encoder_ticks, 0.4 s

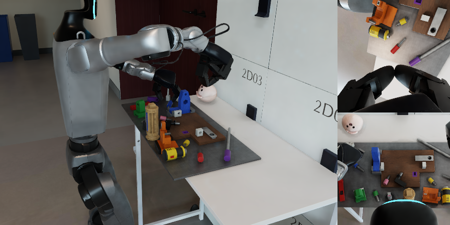R joints -99 -69 92 -14 8 49 35, 331 -163 221, -23 -7 -97, 94 26 -24, 0, tips -13 83 122, -12 91 121, -50 44 58. L joints -36 55 -54 18 41 1 3, 351 208 45, 9 13 -99, 78 -63 -1, 41, tips 11 58 125, 13 107 131, 46 41 54. Camera -90 -920 514, 34 85 -40, 93 -37 1
918,1259,3090,1887,2133,2600,2451,0,-13,83,122,-12,91,121,-50,44,58,1637,2671,1438,2248,2511,2061,2087,41,11,58,125,13,107,131,46,41,54

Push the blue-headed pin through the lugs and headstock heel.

918,1259,3090,1887,2133,2600,2451,0,-13,84,121,-12,92,121,-50,44,58,1607,2643,1437,2295,2513,2066,2073,47,11,59,125,13,107,131,46,41,54
